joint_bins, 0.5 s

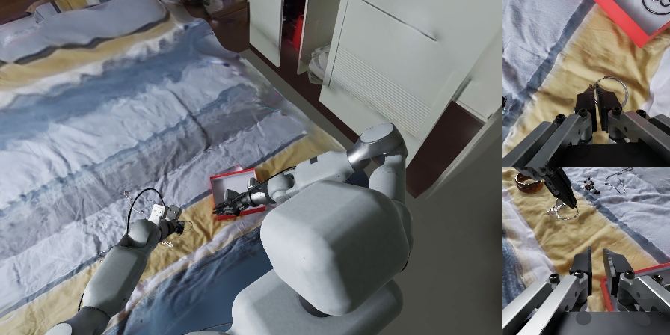R joints 11 38 -84 103 71 -2 4, 491 -22 125, 46 65 -60, 81 -58 0, 16. L joints -1 -40 59 -92 -61 37 12, 531 103 93, 30 -43 -85, -81 -58 1, 3. Camera -45 176 1228, 47 -32 -82, -56 -83 0

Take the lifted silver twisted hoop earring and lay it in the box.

128 128 128 128 128 128 128 42 106 100 154 149 135 115 151 0
